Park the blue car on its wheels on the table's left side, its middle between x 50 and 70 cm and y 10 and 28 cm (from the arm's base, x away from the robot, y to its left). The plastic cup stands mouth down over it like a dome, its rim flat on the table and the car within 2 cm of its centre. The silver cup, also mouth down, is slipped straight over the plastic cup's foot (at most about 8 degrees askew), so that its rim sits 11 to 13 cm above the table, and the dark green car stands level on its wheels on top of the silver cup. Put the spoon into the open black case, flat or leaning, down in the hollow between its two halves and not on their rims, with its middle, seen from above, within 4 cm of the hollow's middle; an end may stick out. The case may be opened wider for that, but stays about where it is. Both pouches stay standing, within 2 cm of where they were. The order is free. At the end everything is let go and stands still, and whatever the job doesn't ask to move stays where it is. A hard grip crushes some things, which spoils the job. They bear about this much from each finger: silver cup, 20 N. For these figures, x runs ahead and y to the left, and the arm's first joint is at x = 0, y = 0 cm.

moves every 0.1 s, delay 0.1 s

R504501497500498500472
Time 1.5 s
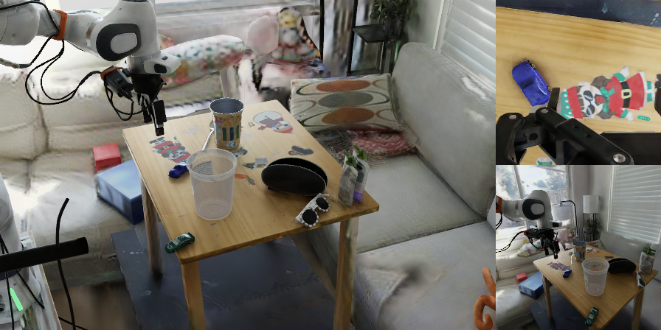C534 R440704584505600494453507588088e349614510

R507502494500497501472
R517505487501490502474
R525507480501484503484
R535510473502476504493
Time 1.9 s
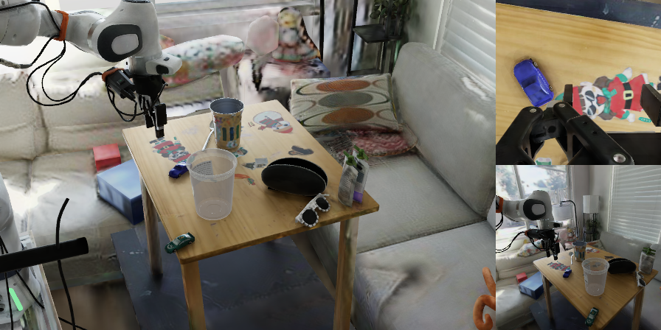C534 R442705582505600495448507585063e350614510

R541511469503470504500
R542511471503470504500
R540510474504472504500
R531506483503480503500
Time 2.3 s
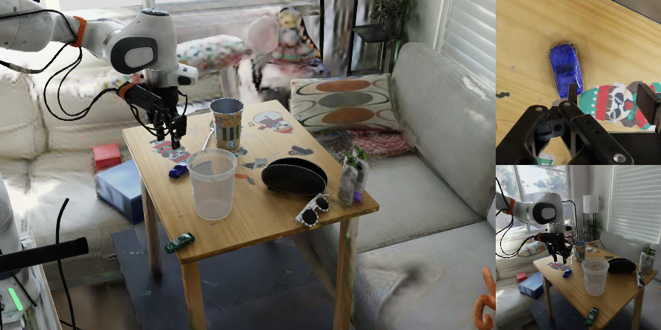C534 R452709572502600497427503568060e354613510

R524504490503486502500
R515501498503492501500
R509498502502495500500
R506497504502497500500
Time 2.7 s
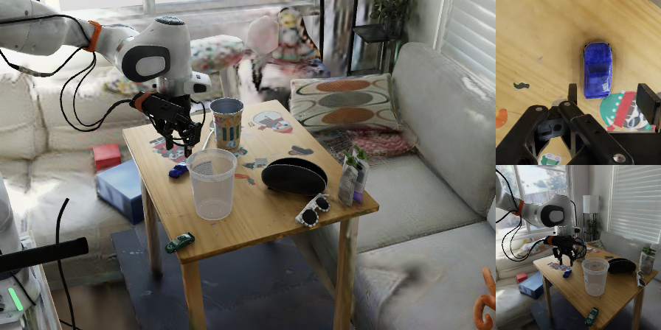C534 R458711568500600498418501557060e358613511

R505497504
R504497503
R504497503
R504497503
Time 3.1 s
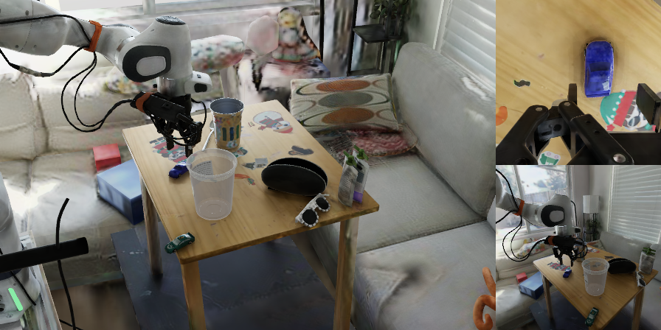C534 R459711568500600498417501556060e358613511

R504497503
R504498503
R504498503
R503498503
R503499503
R503499502
R503499502
R503499502
R503499502
R503499502
R503499502
R502499501
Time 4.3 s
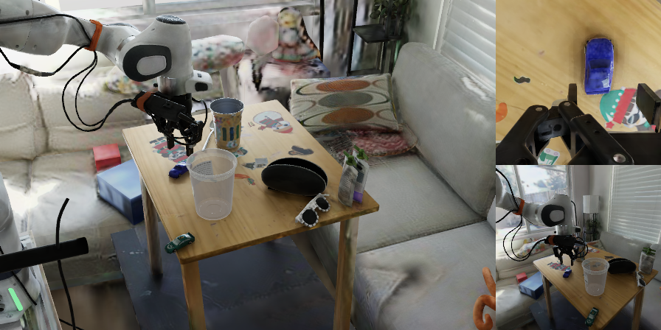C534 R459710568500600499417501556060e359614511

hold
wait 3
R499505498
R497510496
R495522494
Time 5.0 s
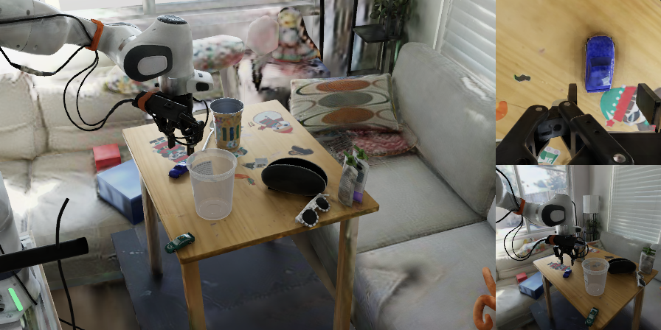C534 R460710568500600500417500556060e359614511

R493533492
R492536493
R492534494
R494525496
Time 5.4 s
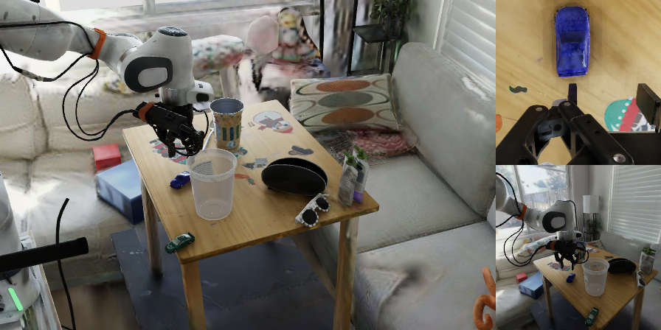C534 R459718567500600500417500556060e360614512

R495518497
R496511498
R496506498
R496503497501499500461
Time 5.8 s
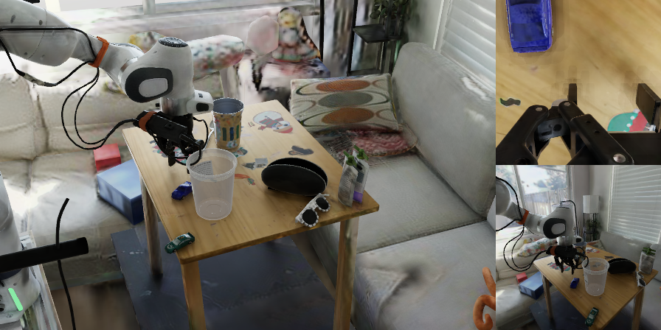C534 R459723567500600499417500556060e362614512

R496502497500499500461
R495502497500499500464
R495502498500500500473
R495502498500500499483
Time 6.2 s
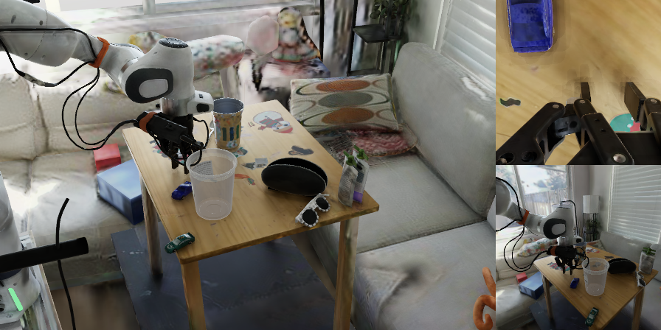C534 R459723567499600500417500555034e362614513

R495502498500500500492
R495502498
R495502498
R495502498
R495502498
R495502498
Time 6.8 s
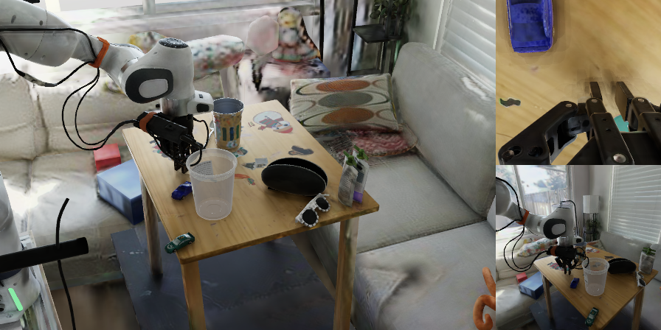C534 R459723567499600500417500555021e362614512

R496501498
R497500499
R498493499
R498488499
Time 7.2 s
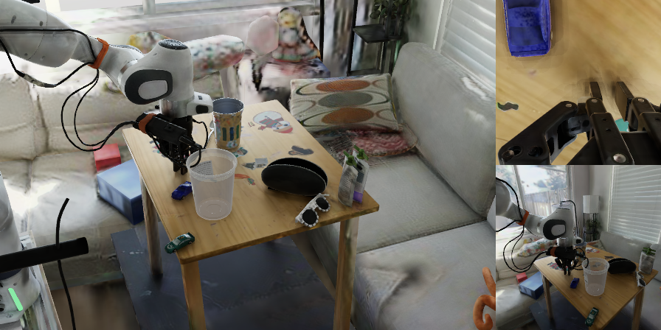C534 R458724567499600500417499555021e362614512

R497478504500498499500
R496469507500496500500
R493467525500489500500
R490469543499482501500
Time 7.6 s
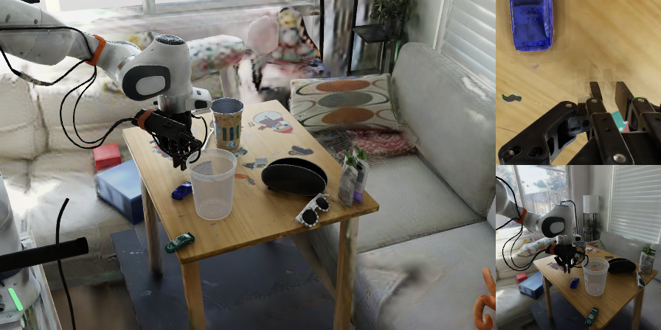C534 R458719568501600501415500553021e360614512

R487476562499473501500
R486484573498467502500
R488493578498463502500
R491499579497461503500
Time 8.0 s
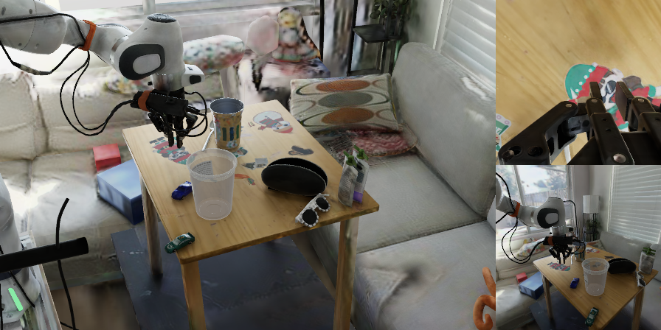C534 R454712583503600502404502529021e360614513

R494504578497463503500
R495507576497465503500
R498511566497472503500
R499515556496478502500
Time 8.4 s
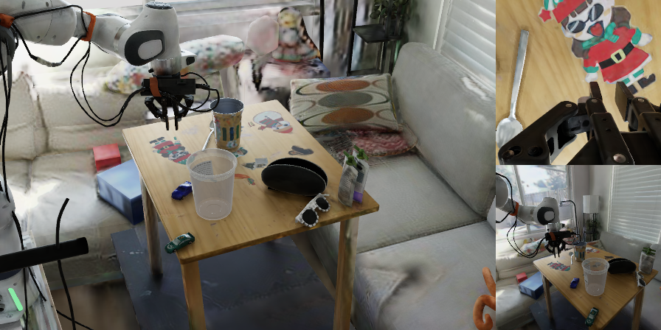C534 R450713606502600503400502492021e367615521

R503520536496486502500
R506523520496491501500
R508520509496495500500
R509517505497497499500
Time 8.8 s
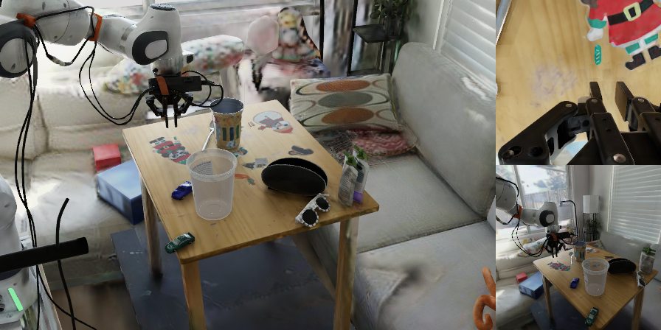C534 R448719616498600502402499478021e373618528

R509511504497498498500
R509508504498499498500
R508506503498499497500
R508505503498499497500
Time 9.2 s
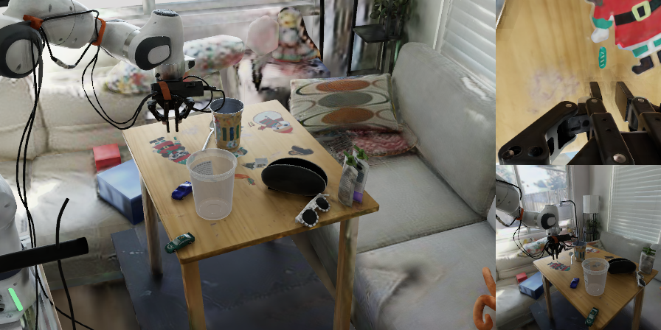C534 R448722617498600502403498477021e375619529

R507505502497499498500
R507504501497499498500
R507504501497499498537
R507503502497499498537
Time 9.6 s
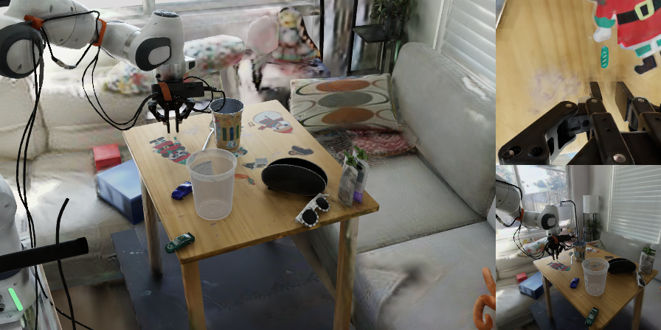C534 R448723617498600502403498477023e375619529

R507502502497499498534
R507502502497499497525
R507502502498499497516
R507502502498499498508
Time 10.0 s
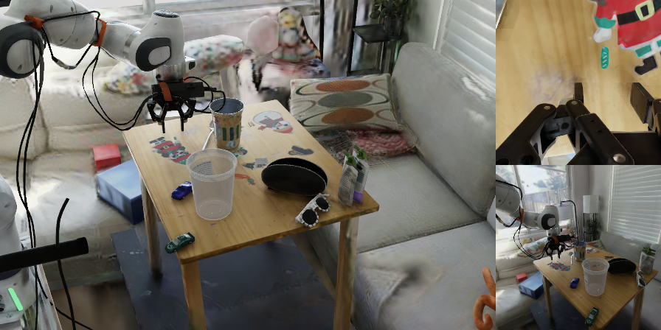C534 R448723617498600502403498477054e375619529

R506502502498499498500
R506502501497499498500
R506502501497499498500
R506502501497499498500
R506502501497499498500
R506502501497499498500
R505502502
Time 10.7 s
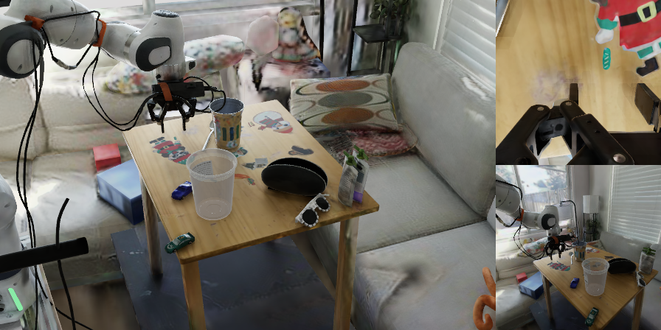C534 R449723616499600501403499476058e376619530

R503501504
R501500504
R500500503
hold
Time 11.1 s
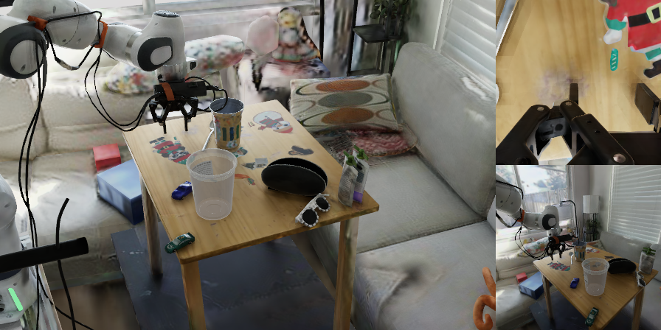C534 R450724617500600500403500475058e377620530

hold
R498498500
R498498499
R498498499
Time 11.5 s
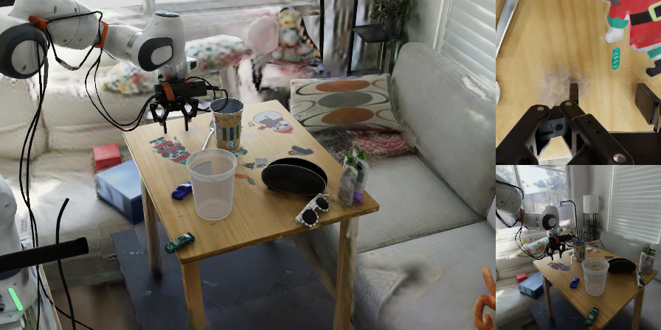C534 R450724618500600500403500475058e377620531

R498499499
R498499499
R498499499
R498499499
R498499499
R498493499
R499486499
R500474493
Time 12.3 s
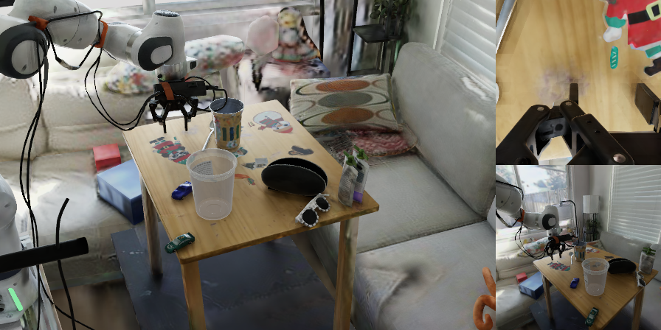C534 R450723618500600500403500476058e376620530

R502464487501499499500
R505455465502497499482
R509450445502495498482
R512448423503492498485
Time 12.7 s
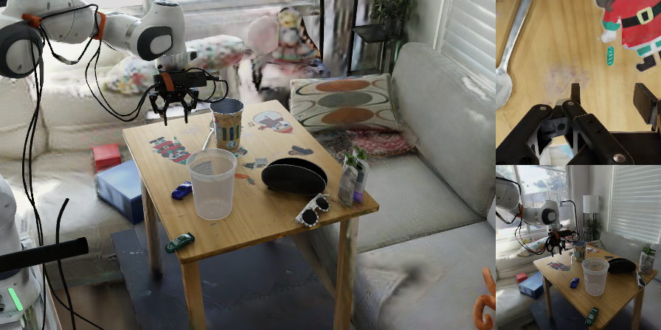C534 R452715615501600499403501476050e374618528

R511449411504490497494
R507453405505488497500
R503456405506487497500
R501460407506486497500
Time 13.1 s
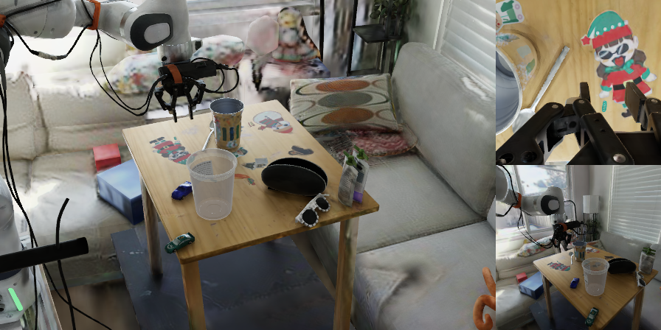C534 R461697587506600500406505466040e363614515

R500462409507485497500
R501464410507485497500
R502466411507485497500
R504469411506485496500
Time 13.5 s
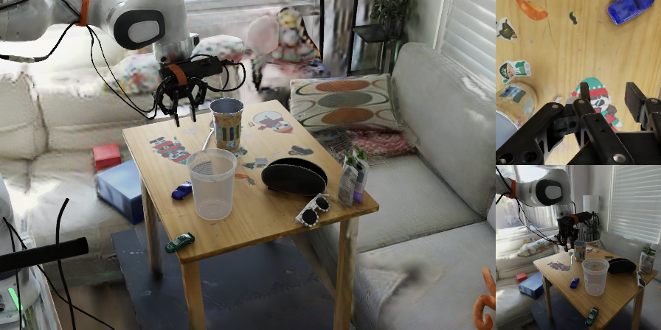C534 R465686563509600503410509457040e352614506

R505472411505485495500
R506481412504486495500
R507488412504487496500
R505506427503489497500
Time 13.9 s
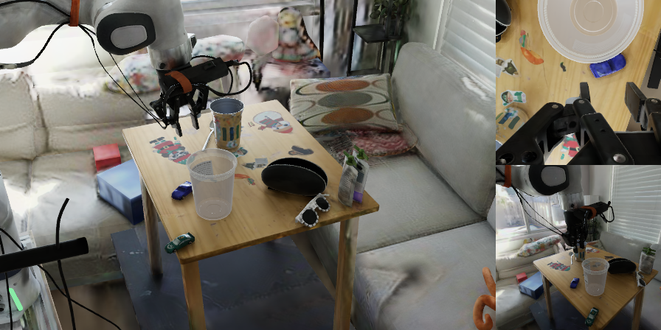C534 R469676535513599508416515447040e345615498

R504521442503490497500
R500528467502492498500
R500529485502494497500
R499520497501495497500
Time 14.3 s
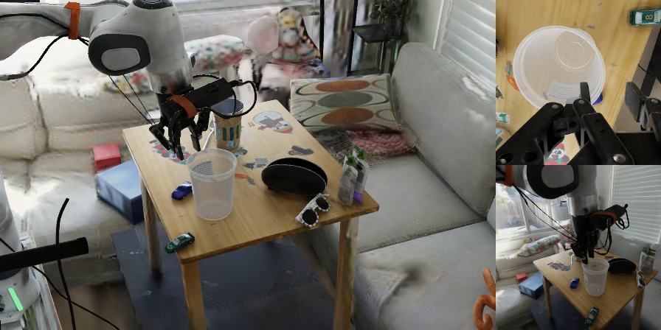C534 R471681516512599510420516442040e343615495

R499512501501496496500
R499506501502496496500
R499503501502497496500
R499502501502497497500
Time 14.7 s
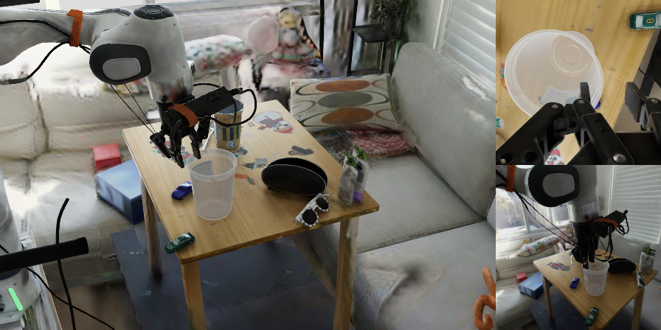C534 R471683516512599510421516441040e343615495

R498502501502497497500
R498502501502497497500
R498502501502497497500
R498502501502497497500
R498502501502497497500
R498502500502497497500
R498502500502498498500
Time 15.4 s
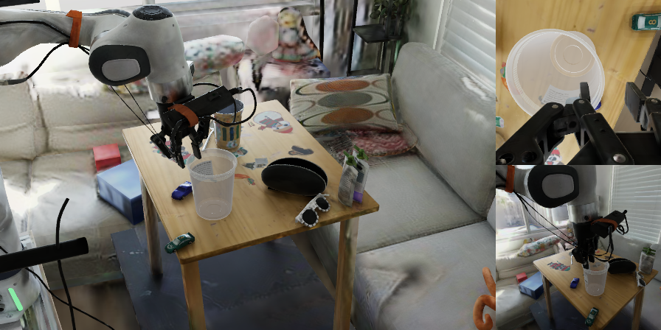C534 R471683516514599510422517440040e343615494

R498501499
hold
hold
hold
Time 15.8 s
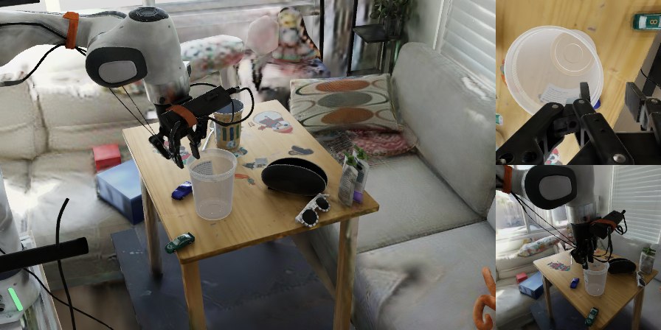C534 R471683516515598511423518439040e341616494

hold
hold
hold
hold
